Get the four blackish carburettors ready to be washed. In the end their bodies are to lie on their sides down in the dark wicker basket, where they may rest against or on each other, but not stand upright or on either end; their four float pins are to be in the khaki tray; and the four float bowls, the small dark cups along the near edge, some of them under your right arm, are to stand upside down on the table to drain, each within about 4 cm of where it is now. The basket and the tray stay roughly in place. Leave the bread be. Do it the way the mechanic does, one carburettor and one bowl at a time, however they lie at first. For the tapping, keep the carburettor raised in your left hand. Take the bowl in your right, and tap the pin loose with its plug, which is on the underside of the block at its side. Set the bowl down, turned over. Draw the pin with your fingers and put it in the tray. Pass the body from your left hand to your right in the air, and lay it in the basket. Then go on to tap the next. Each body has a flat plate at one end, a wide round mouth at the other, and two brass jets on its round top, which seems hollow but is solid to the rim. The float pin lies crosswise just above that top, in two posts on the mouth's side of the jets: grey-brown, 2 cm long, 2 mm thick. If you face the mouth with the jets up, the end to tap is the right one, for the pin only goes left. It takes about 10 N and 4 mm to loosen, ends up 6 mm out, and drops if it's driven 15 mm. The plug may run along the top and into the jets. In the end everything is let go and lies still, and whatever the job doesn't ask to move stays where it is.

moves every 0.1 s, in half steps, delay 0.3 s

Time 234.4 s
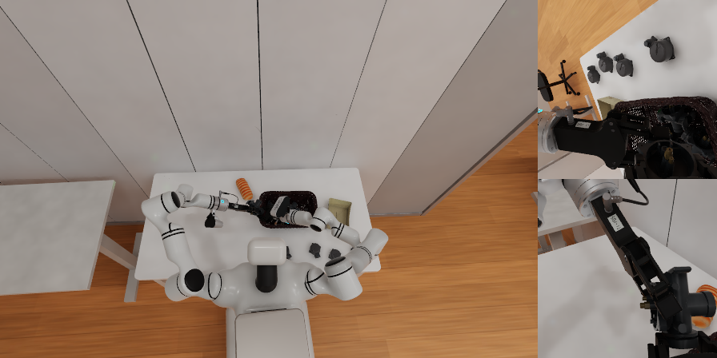C559 R494811391432562538549500587037e598761334 L487804391580559509442575532054e420711354

R500498498502500500466
hold
hold
hold
hold
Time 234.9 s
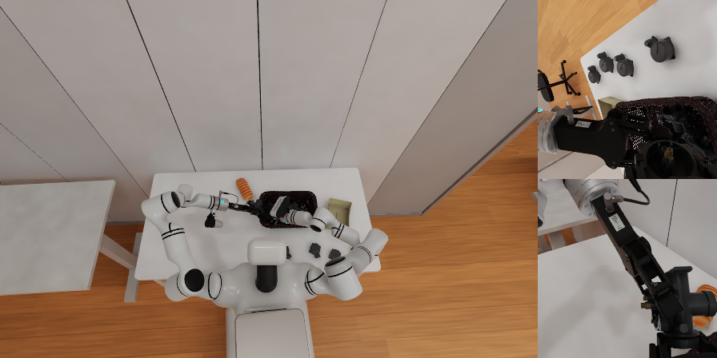C559 R494811391432562539549500587035e597762334 L487804391581559509442575532054e420711354

L500500500500498500514
L500500502500498500509
L498500502500500500507
hold
hold
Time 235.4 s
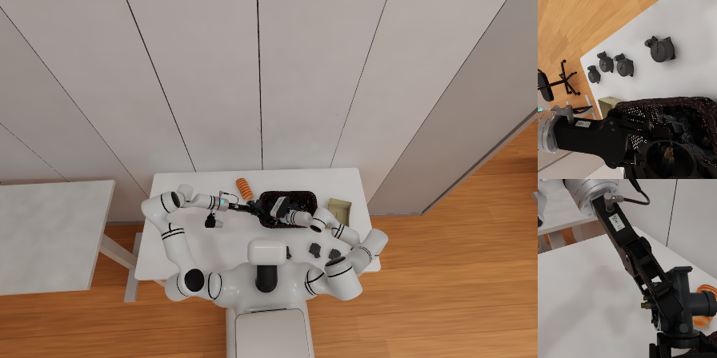C559 R494811391432562539549499587035e598762334 L488804391581559509442575532057e419711354

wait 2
R512510503 L498500498
R526518503498500498490 L496498498
R542524508497500486490 L494494498
R544518510499496478490 L492492500
R538508510497492470490 L490492502
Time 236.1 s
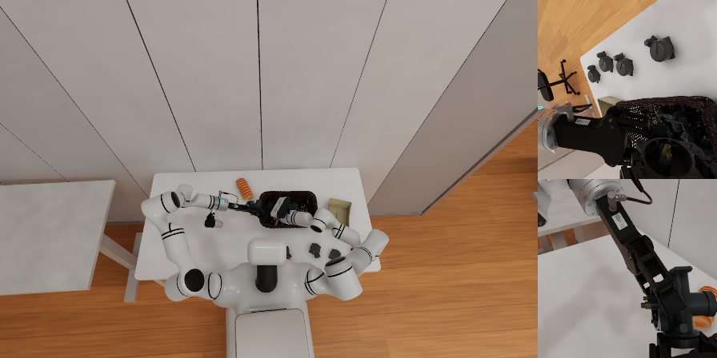C559 R495812391431562538548499588035e598761334 L487804391581559509442575532061e419711354

R536504510496492464490 L490492502
R532496511498490464490 L490490502
R534498511498488464490 L490490502
R545502514496490466490 L492492502
R553504514495490470490 L492492502
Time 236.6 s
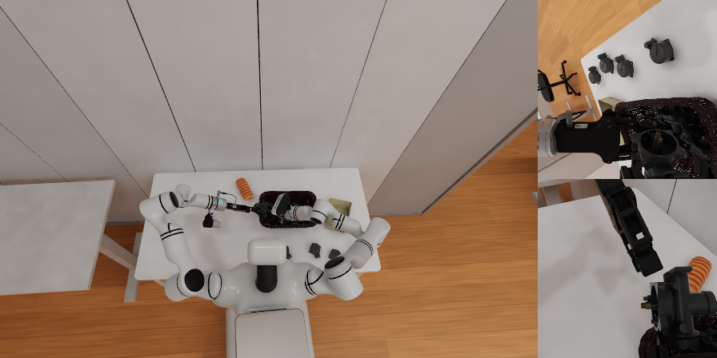C559 R504815392446578532542492590035e598751343 L485803390581559509442575532061e419710354

R565508517495492472490 L490490502
R569510517495494474490 L490490502
R571510517495494476490 L492490502
R571510517493494476490 L492492502
R573510517493494476490 L492492502
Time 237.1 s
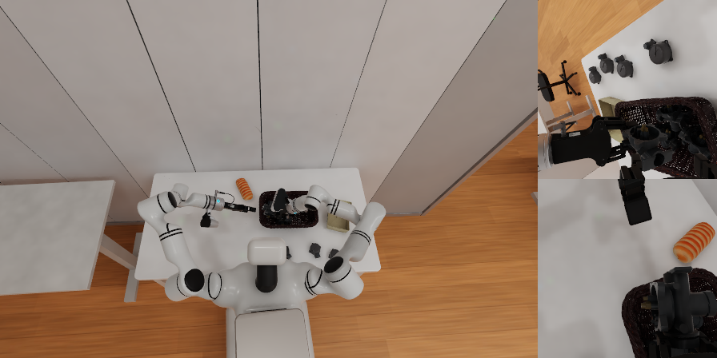C559 R517817394467591524529486595035e593740352 L483801390581559509442575532061e417709353

R571508517493492476490 L490490502
R571510515491492476490 L490490504
R571508515491494476490 L490490502
R571508513491494476490 L490492502
R569510513491492478490 L490492504
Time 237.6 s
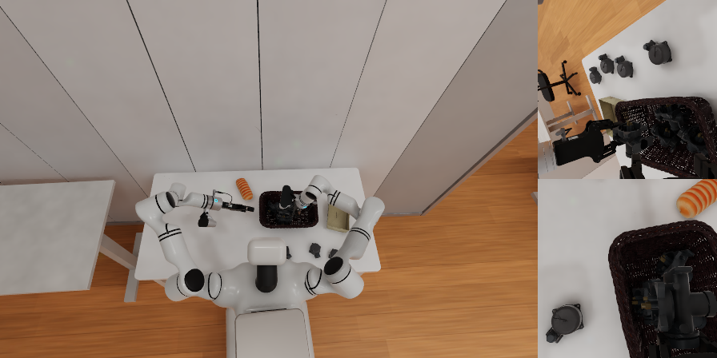C559 R535820397486598516518487598035e591734355 L481800390581559509442575532061e417707352

R563516513491494480490 L492490502
R558520511493496480490 L490490504
R538536506495496488490 L490490502
R522548503496498494490 L488488501
R510562500 L488486503
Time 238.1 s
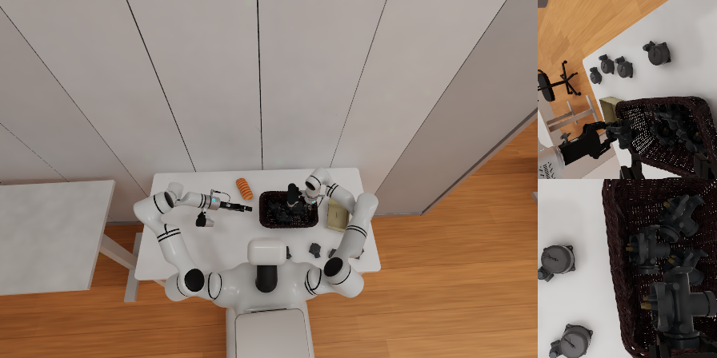C559 R552824400504600508508492599035e586733358 L479798389581559509442575532061e416706351

R506568500 L488486503
R504564498 L488484503
R506558498 L486484503
R506548498 L486484503
R506540498 L486486503
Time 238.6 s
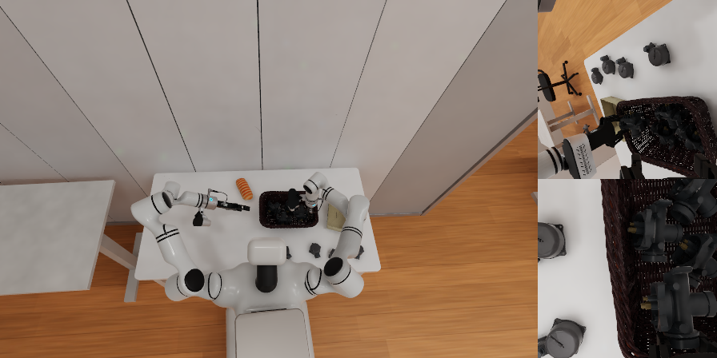C559 R555838401508599506505493600035e582740358 L477796389581559509442575532061e415705350

R506530498 L488486503
R506524498 L488484503
R502512500 L488484503
R506504500 L486484503
R506500500500502498514 L486486501
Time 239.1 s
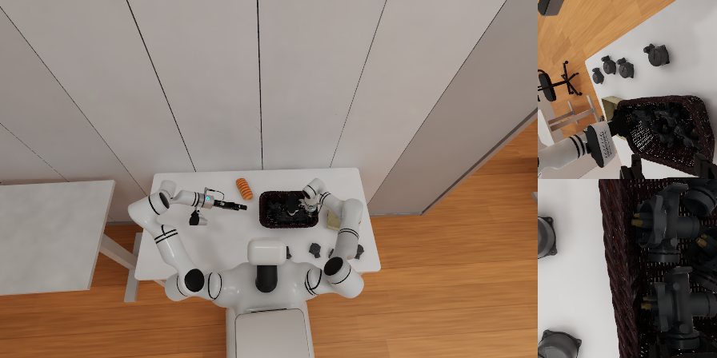C559 R555849401508599506506494600035e579746357 L474793389581559509442575532061e413703349

R506500500500502498512 L486486503
R506500500500500498510 L488484503
R506500500 L488484503
R502480498 L488484501
R500460498 L486486501
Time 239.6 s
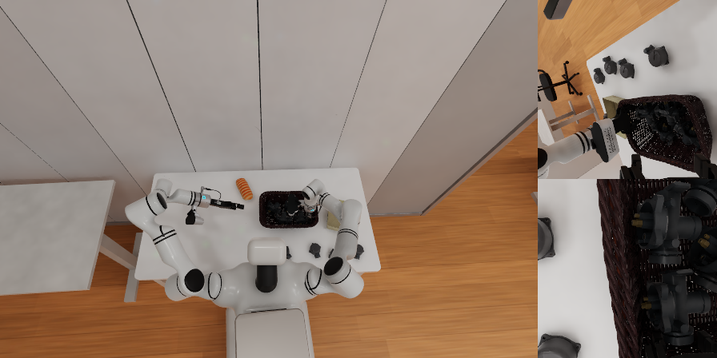C559 R555850401509599506506493600045e578747357 L471790388581559509442575532061e412701348

R494440500 L488486503
R496430498 L488486503
R496442500 L490488504
R498444500 L492490504
R496444498 L492492504
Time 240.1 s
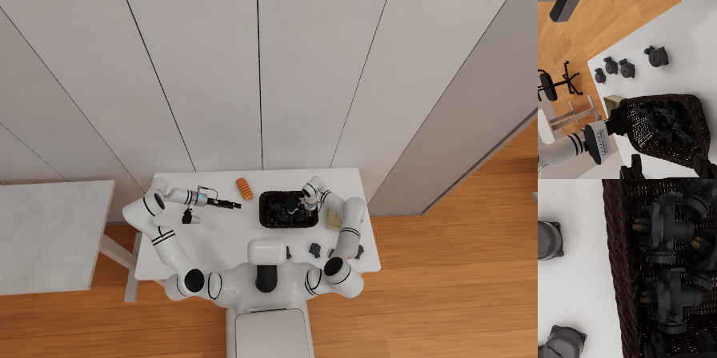C559 R555839400509599506506494600046e581742358 L468787388581558509442575532061e411700346

R496448500 L492492502
R498458498 L494492502
R500474500 L496494502
R500478500 L498494502
R498478498 L496494502
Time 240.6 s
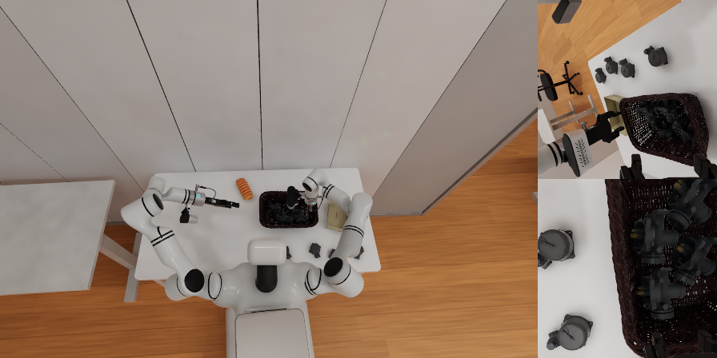C559 R554828399509599506506494600046e583735359 L466785388581559509442575532061e411699346

R498478500 L496494502
R500482500 L496494504
R500484500 L496494504
R498484500 L496496504
R498484498e500480502 L496496502
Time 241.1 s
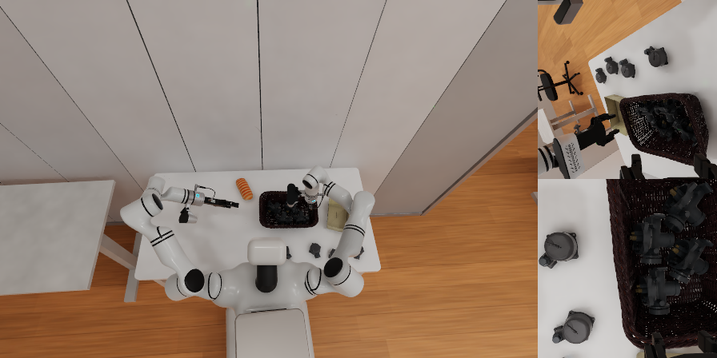C559 R553822399509599506506494600046e584731359 L466785388581558509442575532061e411699345

R500486498e500482502 L498496502
R500490502 L498496502
L498496502
L498496502
hold
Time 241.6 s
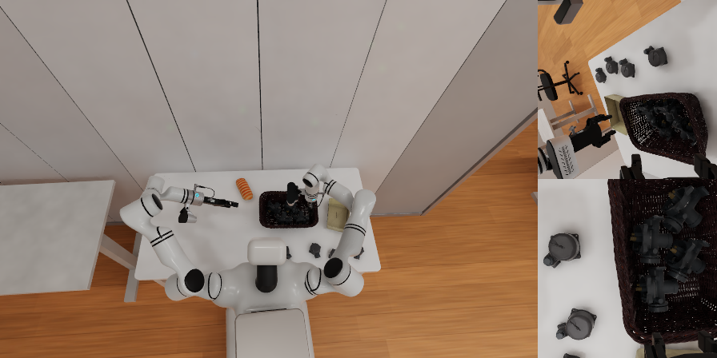C559 R553819399509599506506494600046e584728359 L465784388581559509442575532061e411699345

hold
hold
hold
hold
hold
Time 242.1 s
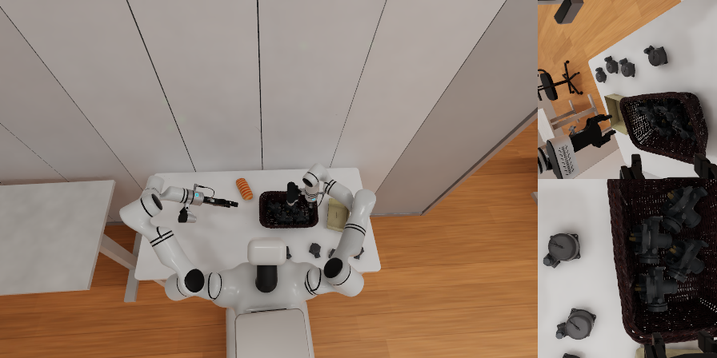C559 R553819399509599506506494600046e584728359 L465784388581559509442575532061e411698345

hold
hold
hold
hold
hold
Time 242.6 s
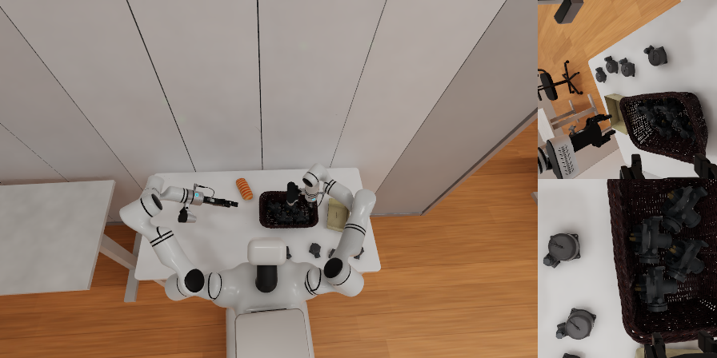C559 R553819399509599506506494600046e584728359 L465784388581559509442575532061e411698345

hold
hold
hold
hold
hold
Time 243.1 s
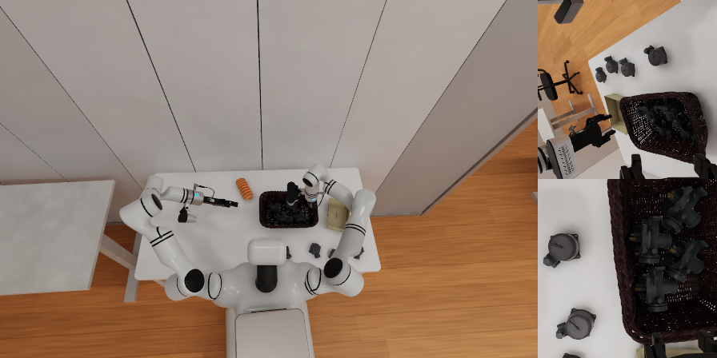C559 R553819399509599506506494600046e584728359 L465784388581559509442575532061e411698345

done
